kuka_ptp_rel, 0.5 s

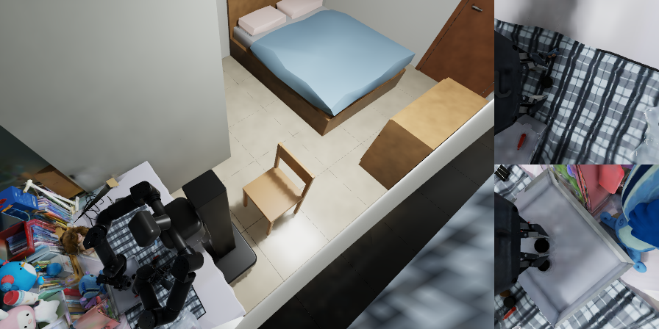R joints -83 -8 132 -77 160 -19 -43, 431 -37 41, 1 0 -100, -71 -71 0, 32. L joints -61 26 -103 -105 -78 -67 -44, 232 67 41, 0 0 -100, 94 34 0, 56. Camera -88 562 1846, -31 -41 -86, -80 60 0

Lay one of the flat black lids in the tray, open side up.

R: PTP_REL {A1 1.22, A2 0.43, A3 0.10, A4 1.75, A5 0.44, A6 0.71, A7 0.10}
R: GRIP(20.8)
L: PTP_REL {A1 0.82, A2 -0.57, A3 -0.49, A4 1.25, A5 -1.96, A6 0.94, A7 0.80}
L: GRIP(44.0)
